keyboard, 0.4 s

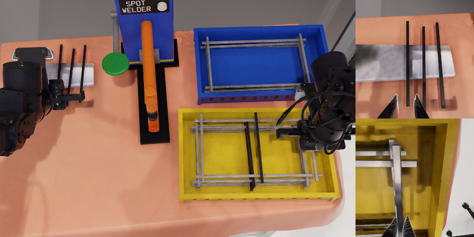R 272 796 299, 3 100 -1, 100 -3 0, 5. L -262 791 429, -2 72 69, 100 -1 3, 15. Camera 868, 0 91 41, 100 -1 0

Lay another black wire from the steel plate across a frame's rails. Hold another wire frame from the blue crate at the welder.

R> s1 x5 L> f1 s1 x1
